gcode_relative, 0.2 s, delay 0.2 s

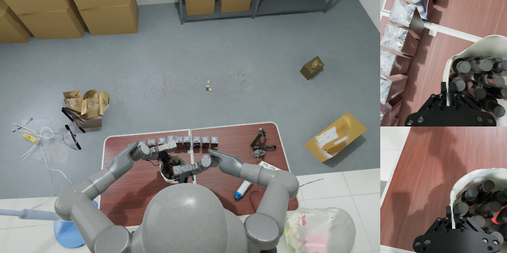R 307 62 146, -15 75 -65, 98 20 0, 4. L 437 97 150, 15 -48 -87, -96 -29 0, 4. Camera 51 -24 1369, 43 -1 -90, -7 -100 -2

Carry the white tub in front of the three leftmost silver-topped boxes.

T1 G91 G1 X4.0 Y41.1 Z0.1 A0.0 B0.1 C-1.5 S0.0
T2 G91 G1 X4.4 Y37.7 Z0.2 A0.2 B0.0 C-1.8 S0.0
